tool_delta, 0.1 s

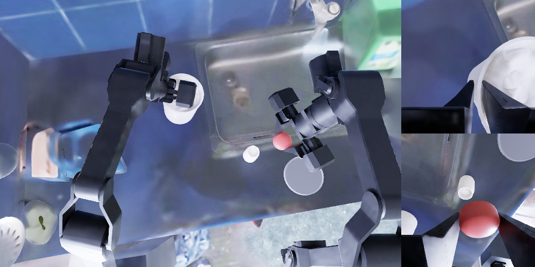R 199 631 178, -28 96 -9, 43 4 -90, 36. L -97 656 324, 9 90 43, 98 0 -21, 5. Camera 812, 0 96 29, 100 0 0

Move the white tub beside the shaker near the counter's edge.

R500500500500500500464 L504500493499502500495
